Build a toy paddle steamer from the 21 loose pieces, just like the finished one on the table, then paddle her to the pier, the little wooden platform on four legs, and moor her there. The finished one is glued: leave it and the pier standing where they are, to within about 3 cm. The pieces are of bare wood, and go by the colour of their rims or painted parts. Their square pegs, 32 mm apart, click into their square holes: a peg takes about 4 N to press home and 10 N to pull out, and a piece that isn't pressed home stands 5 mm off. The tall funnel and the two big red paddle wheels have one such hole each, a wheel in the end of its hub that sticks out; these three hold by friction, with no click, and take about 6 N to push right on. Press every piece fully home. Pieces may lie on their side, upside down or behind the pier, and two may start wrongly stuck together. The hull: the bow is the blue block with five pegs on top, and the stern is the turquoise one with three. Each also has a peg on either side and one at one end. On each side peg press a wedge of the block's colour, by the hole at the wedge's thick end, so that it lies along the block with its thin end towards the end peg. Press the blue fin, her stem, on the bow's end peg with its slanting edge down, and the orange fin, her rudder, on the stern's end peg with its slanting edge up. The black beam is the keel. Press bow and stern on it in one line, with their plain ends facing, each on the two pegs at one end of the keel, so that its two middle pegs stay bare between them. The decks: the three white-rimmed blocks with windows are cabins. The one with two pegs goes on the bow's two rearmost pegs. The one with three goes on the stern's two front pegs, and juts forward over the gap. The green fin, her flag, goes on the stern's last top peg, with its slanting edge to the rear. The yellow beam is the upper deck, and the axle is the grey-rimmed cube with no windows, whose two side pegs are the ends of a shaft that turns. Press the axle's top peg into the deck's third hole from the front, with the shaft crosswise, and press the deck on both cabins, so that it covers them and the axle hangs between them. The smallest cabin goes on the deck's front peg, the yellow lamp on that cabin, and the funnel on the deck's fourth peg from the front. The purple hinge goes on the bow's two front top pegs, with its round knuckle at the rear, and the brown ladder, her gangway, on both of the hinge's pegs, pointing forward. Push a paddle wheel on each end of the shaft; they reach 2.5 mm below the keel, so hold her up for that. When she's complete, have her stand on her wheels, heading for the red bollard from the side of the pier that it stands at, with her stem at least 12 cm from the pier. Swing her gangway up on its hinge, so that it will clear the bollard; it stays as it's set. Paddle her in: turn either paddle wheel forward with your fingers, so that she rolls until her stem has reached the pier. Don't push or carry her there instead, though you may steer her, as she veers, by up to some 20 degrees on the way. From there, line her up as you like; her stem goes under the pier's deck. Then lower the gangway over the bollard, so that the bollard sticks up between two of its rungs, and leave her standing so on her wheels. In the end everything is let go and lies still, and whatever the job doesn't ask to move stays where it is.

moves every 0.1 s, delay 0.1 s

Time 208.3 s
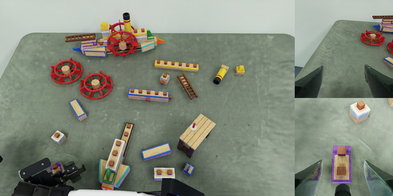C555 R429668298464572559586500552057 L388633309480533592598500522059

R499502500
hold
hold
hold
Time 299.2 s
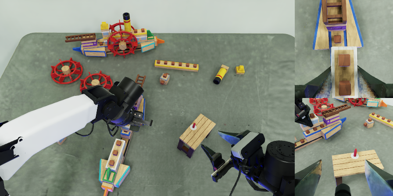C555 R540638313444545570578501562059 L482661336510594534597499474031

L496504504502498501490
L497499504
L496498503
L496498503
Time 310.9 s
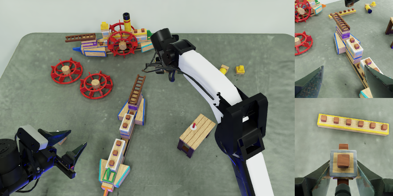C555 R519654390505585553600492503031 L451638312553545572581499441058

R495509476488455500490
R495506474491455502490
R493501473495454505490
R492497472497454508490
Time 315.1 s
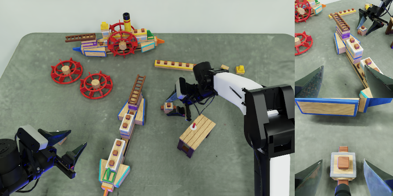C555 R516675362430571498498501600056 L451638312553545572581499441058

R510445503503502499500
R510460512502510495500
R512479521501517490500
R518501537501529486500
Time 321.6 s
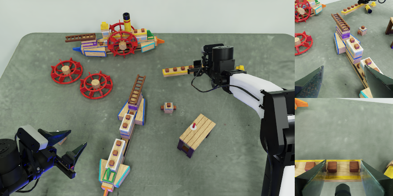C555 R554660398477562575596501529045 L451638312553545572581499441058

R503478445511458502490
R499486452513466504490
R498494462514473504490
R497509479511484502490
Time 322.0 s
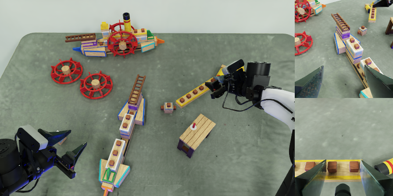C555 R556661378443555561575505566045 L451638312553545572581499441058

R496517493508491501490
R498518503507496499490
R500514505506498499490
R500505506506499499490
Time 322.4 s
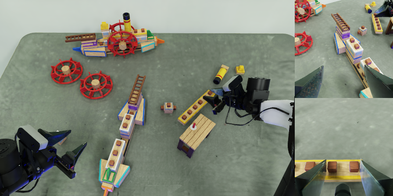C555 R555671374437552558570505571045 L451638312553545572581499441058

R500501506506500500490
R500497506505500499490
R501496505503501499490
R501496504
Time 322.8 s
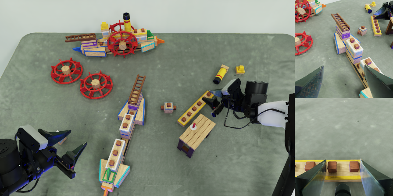C555 R555673375436550559569502573045 L451638312553545572581499441058

R501496503
R501496503
R501496504
R502497503
R502497503
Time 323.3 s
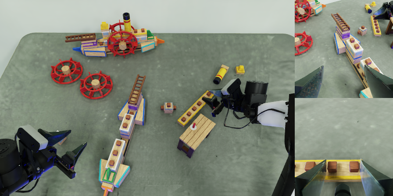C555 R555673375437550560569501572045 L451638312553545572581499441058

R501497502
R501497502
R501497501
R500497501
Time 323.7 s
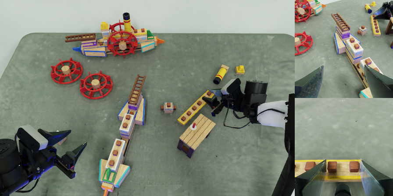C555 R555673376438550560570501571045 L451638312553545572581499441058

R499497500
R499498500
R499498500
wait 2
R499499500500499501514
R499499500500499501513
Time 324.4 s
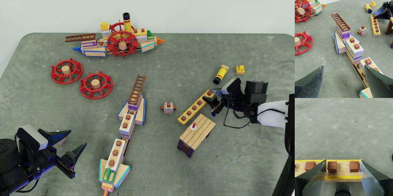C555 R555673376438550560570501571046 L451638312553545572581499441058

R500499500500499500511
hold
hold
hold
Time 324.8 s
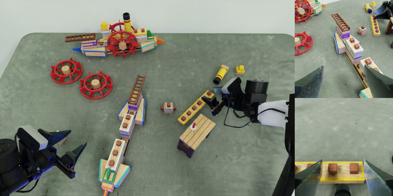C555 R555672376437549560570501572056 L451638312553545572581499441058

hold
R503487497499501500500
R507474494498501501500
R505470498491506503500
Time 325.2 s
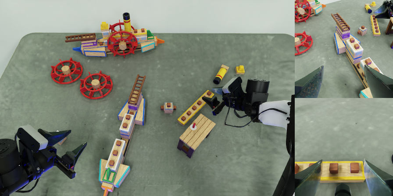C555 R556667375438550560570502571056 L451638312553545572581499441058

R500476500484509505500
R494488503473516506500
R489496505467522507500
R487500502464527507500
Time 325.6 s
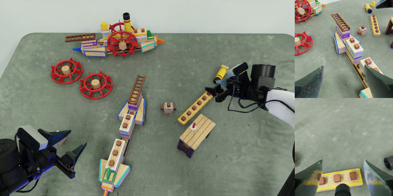C555 R554659378444561556580523556056 L451638312553545572581499441058

R488501499463529506500
R489503494463531503500
R490506488464533500500
R492513483466535497500
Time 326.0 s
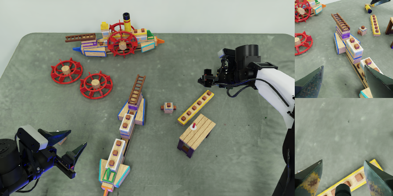C555 R549656377459580543591541511056 L451638312553545572581499441058

R492518480468535494500
R495520478471536490500
R497519476473537487500
R501516477479535485500
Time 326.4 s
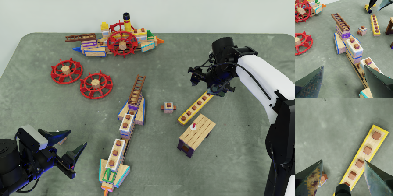C555 R544661370482595524588526460056 L451638312553545572581499441058

R503514476483532484500
R505514482489524486500
R506515487492517488500
R506511494496510492500
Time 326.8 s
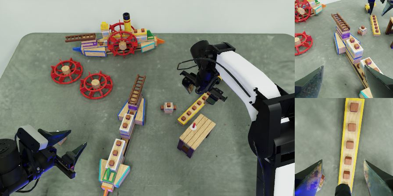C555 R543665363502599511575506434056 L451638312553545572581499441058

R506506497498505495500
R505502499500502496500
R505502499500501497500
R504502499500501497500
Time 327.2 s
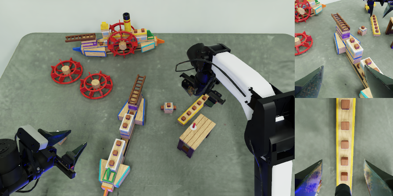C555 R544666363505599509572503431056 L451638312553545572581499441058

R503501500
R503500501
hold
hold
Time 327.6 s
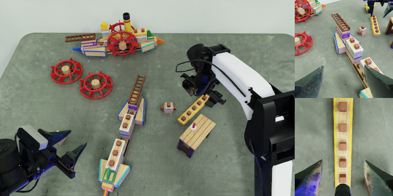C555 R544666363507599510572502431056 L451638312553545572581499441058

hold
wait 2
R499511500499500499500
R498521500498500498500
R499529501
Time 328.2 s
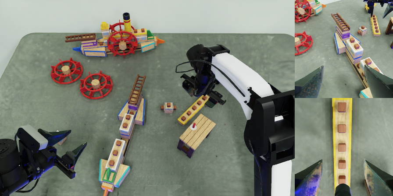C555 R545670363508599508572500430056 L451638312553545572581499441058

R499529502
R500521503
R500514504
R500506504501500501460
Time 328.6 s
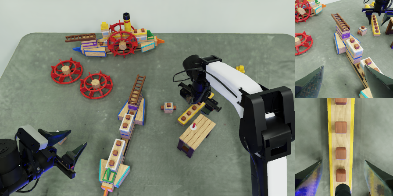C555 R544679362509599507572499431056 L451638312553545572581499441058

R500502502501500501460
R501500501500500500460
R500500500500500500470
R500500500500500500470
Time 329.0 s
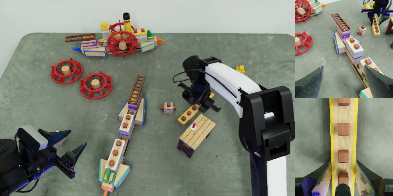C555 R544679363509599508572499431031 L451638312553545572581499441058

R500500500500500500470
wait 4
R499487500500498500490 L509494496503506497500
R497474500500497500490 L518487493507512494500
R486467499500488500490 L522483490509516492500
R476466496500480500490 L521482488509516493500
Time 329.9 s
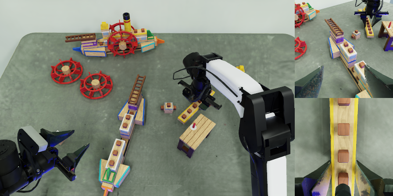C555 R543673364508599508574499433031 L456635310563537568574498433058

R462474492500469500490 L513488492506510496500
R455479489499463500490 L506495496503504498500
R454483488499461500490 L502499499
R457486488500462501490
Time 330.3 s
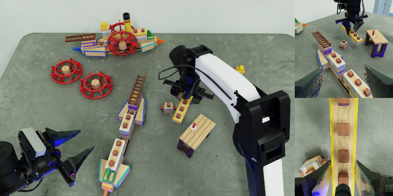C555 R530665361506599510593499463031 L459632309569531565568500427058

R467496489499471501490
R475501492500478501490
R486507496500487501490
R492513499500493501490
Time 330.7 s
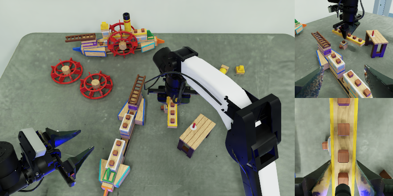C555 R519664356502599510600498498031 L459632308570531565568500427058

R494508501501497502490
R495503502
R496499502
R496498502
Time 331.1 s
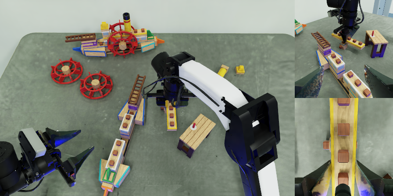C555 R519667356502599510600498500031 L459632308570531565568500427058

R496497502
R497497502
R498498501
hold
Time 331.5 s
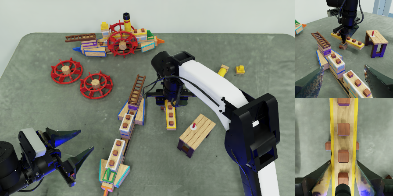C555 R518667357501599511600499501031 L459632308570531565568500427058

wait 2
R500500500500499501490
R501501500501498502490
R500502500
R501503501
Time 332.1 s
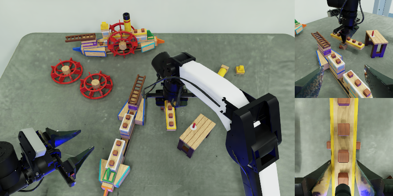C555 R517667356499599511600501502031 L459632308570531565568500427058

R500502501
hold
hold
hold
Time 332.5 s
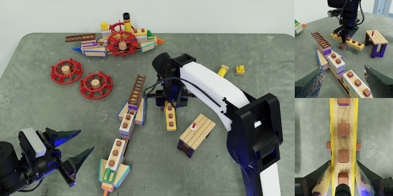C555 R517668357498599512600501503031 L459632308570531565568500427058

R501501500
R501502500
R501503500
R501503500
R500503500
R500503500
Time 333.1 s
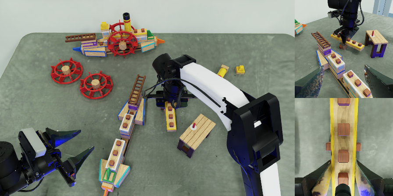C555 R518669357498599512600501503031 L459632308570531565568500427058

R501505499
R501506498498500499490
R501507497
R503511494496500499490
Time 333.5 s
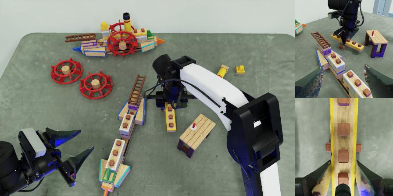C555 R518670357498599512600501503031 L459632308570531565568500427058

R503512494496500499490
R503512494496500498490
R503512494496500498490
R503512494496500498490
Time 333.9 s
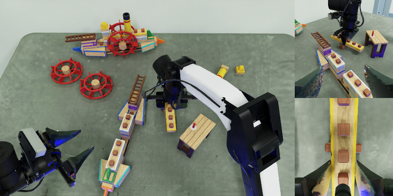C555 R518671357498599511600502503031 L459632308570531565568500427058

R501506497499500499490
R500500501501500500490
hold
hold
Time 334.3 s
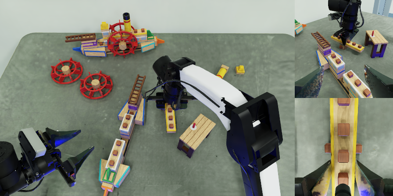C555 R518671357498599511600502503031 L459632308570531565568500427058

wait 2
R500483501 L486502507499495501500
R500466501 L471503515499489502500
R499451498501501500490 L456505518498483502500
R498445493502501501490 L449506518497480502500
R484451486502503502490 L444506513497478502500
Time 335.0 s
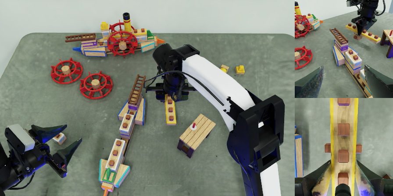C555 R516655358496599515600504503031 L444633315554533577582500443058

R470460481502506502490 L441506509497478501500
R454475472501508503490 L445505503498479501500
R447485467500510503490 L450503499498481500500
R445490462499512504490 L460502496499485500500
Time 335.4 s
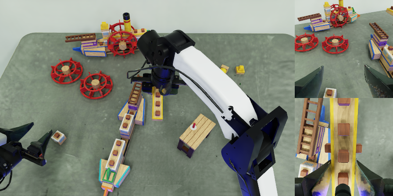C555 R500641350491598520599510497031 L422634318529536589595500470058

R447490460499513504490 L468502495499488500500
R453491457499513504490 L483502497499494500500
R457494455499513503490 L495502498
R470506459497511498490
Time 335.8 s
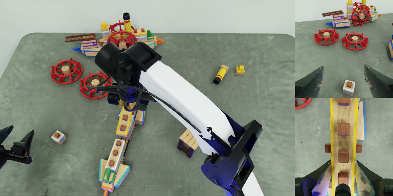C555 R479636333486597522597517485031 L414634317519536591598500480058

R482518465495509494490
R500530476493506489490
R510534486493504487490
R512528494495503489490
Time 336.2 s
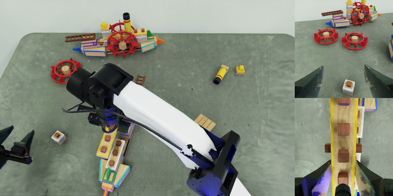C555 R474644322495599515597508478031 L414634316519537591598500480058

R509521497497502492490
R506511499499501496490
R504505501
R503501501
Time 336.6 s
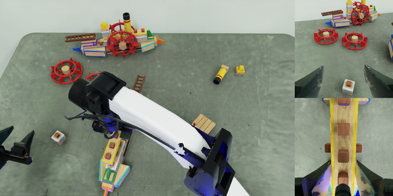C555 R476649321501599511597501477031 L414634316519537591598500480058

R503499501
R503499501
R503499501
R503500501
